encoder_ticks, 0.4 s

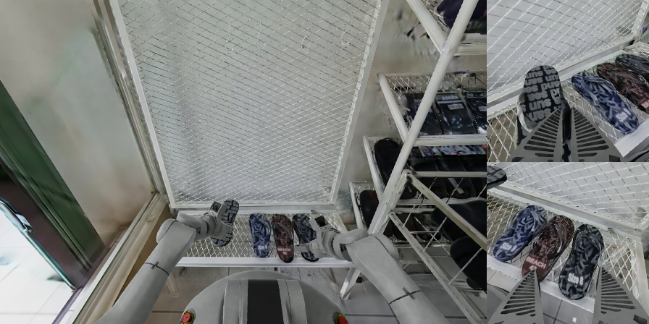R joints -74 -17 -11 -107 -5 -58 15, 412 -201 104, 63 13 -77, 37 -92 15, 109. L joints 66 13 13 -96 5 47 -21, 480 133 130, 67 -28 -69, -46 -88 -9, 12. Base. Camera -127 24 814, 86 5 -51, 4 -100 -4
1202,1860,1923,828,1989,1386,2223,109,2795,2200,2198,959,2108,2588,1814,12,0,0,2048

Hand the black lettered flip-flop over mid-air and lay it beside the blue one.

1219,2002,2005,872,2000,1314,2119,110,2765,2091,2143,1084,2090,2579,1915,0,0,0,2048
